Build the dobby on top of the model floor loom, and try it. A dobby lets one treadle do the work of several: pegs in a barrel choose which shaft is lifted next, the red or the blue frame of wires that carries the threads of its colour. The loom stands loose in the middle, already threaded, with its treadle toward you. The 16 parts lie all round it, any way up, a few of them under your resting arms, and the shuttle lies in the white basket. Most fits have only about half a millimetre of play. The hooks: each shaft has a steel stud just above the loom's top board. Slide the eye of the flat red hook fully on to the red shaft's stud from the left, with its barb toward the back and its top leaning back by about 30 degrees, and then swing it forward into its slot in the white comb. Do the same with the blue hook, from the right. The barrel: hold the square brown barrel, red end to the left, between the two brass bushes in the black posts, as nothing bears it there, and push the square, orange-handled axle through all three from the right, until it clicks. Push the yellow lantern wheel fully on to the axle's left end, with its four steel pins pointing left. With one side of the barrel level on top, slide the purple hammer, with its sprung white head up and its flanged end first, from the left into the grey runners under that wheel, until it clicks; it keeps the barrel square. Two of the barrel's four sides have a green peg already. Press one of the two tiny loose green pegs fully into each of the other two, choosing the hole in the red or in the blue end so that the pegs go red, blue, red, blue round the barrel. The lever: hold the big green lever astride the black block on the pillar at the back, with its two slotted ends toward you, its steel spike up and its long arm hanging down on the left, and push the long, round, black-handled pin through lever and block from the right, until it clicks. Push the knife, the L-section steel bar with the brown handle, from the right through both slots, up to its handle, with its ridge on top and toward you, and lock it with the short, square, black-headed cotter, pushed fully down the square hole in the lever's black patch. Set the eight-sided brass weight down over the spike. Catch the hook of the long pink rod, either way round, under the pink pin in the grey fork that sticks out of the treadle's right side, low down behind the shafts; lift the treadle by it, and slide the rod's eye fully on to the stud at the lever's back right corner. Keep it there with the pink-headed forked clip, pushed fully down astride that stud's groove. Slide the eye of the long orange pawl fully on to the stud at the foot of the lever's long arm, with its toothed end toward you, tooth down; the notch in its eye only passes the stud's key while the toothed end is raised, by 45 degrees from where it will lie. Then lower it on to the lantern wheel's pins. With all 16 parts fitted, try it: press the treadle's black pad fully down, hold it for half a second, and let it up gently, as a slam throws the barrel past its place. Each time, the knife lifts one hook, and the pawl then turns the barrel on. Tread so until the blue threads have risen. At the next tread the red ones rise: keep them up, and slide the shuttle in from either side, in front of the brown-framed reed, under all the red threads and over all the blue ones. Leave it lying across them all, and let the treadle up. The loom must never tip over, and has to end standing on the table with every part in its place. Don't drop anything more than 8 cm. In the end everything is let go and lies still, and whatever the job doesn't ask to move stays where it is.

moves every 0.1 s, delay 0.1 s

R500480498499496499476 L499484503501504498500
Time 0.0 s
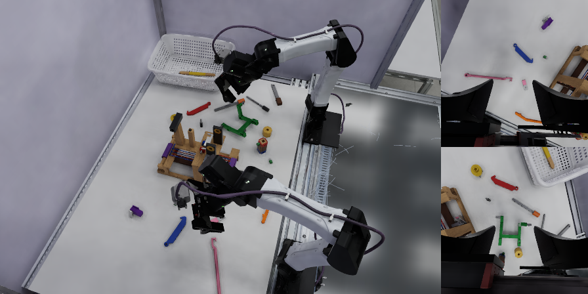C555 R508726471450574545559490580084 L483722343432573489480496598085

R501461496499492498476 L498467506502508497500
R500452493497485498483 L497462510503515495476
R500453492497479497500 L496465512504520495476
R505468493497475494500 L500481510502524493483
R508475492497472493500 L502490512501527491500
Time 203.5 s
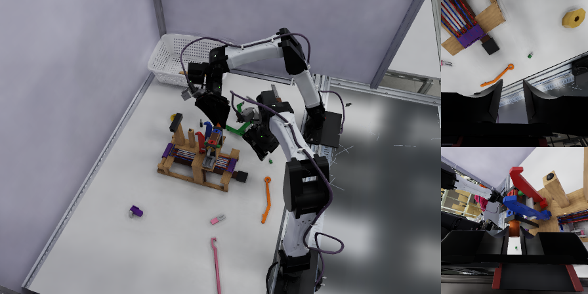C555 R498719421495524403433571521020 L538739408486596522574496567043

L526525517493529499500
L525528517493528499500
L520523512495522499500
L515521511498516499500
L511518509501511498500
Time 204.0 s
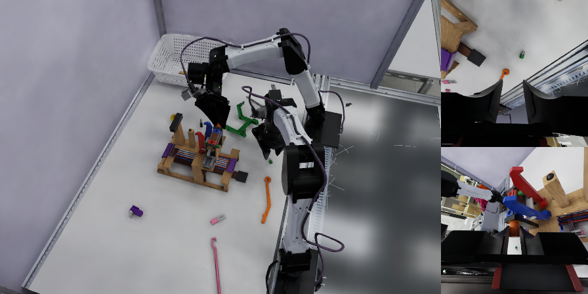C555 R498719421495524403433571521020 L544748413491599515591502542043

L510518510502508498500
L510520508501507498500
L511522504499506498500
L511522501498505498500
L512520500499505498500
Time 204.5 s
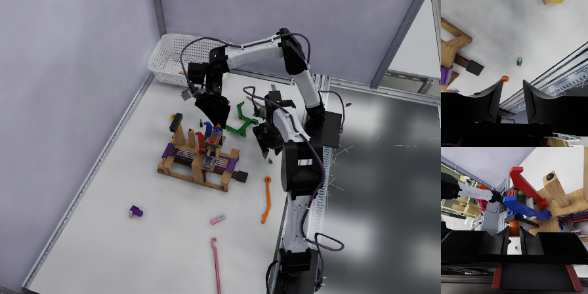C555 R498719421495524403433571521020 L544753417492598517594501535043

L512518500499504498500
L511518500499504498500
L511517500499504498500
L511515499498504498500
L511513497498503498500
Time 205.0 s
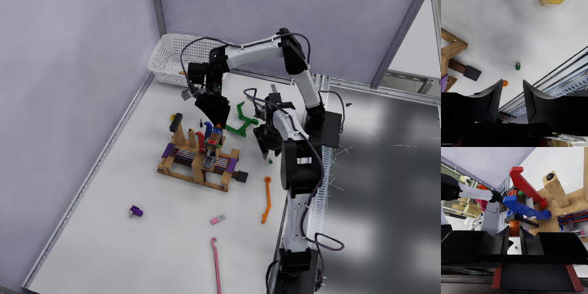C555 R498719421495524403433571521020 L545756418493598518595501532043

L511511496498502498500
L510509497
L510508497
L510508496
L509508496
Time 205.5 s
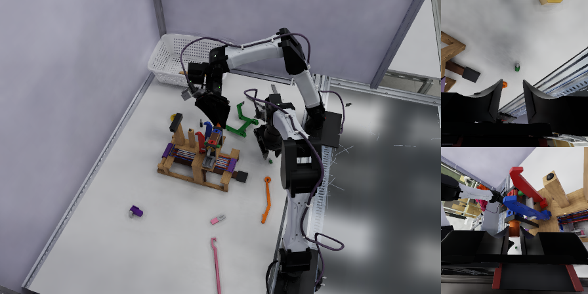C555 R498719421495524403433571521020 L545757418493598517595501531043

L506506496
L503503499
hold
hold
hold
